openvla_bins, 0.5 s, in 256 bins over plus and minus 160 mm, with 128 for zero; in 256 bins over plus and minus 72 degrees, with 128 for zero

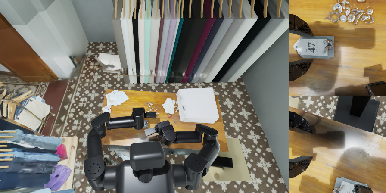R 122 315 1221, 0 46 89, -28 -85 44, 55. L -38 232 1290, 0 48 88, 1 88 -48, 58. Camera 1285, 1 -46 -89

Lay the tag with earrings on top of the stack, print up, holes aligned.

128 128 128 128 128 128 139 128 119 110 128 128 128 146
